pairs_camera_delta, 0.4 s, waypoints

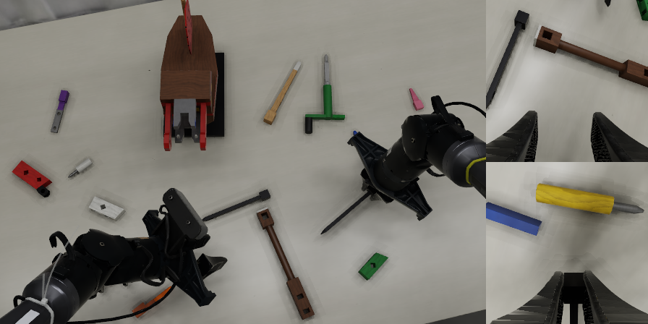R 219 46 902, -13 36 92, 64 74 -20, 14. L -51 137 821, 60 7 79, 56 67 -48, 40. Camera 904, 0 -33 -94

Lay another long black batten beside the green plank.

R: position x=+7 y=+16 z=+15 rotation rx=-3.3 ry=+1.5 rz=+1.9 grip=-14 | L: position x=-2 y=+5 z=+4 rotation rx=-0.5 ry=-0.6 rz=+0.3 grip=+1
